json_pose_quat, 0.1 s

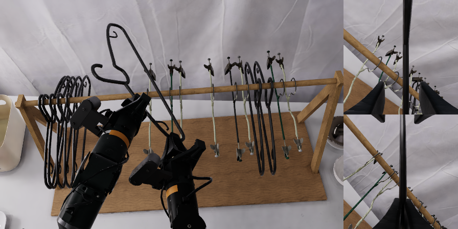R 377 83 420, 96 21 -16, 26 -61 75, 4. L 431 173 470, 92 -5 -40, 28 -62 73, 36. Camera 10 -1 1075, 55 12 -83, 10 -99 -8
{"right": {"position": [0.377, 0.083, 0.420], "rotation": [0.203, 0.655, 0.389, 0.615], "gripper": 0.004}, "left": {"position": [0.431, 0.173, 0.470], "rotation": [0.257, 0.759, 0.351, 0.485], "gripper": 0.036}}

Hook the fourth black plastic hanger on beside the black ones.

{"right": {"rotation": [0.203, 0.656, 0.389, 0.614], "gripper": 0.000}, "left": {"position": [0.445, 0.170, 0.469], "rotation": [0.266, 0.760, 0.346, 0.482]}}
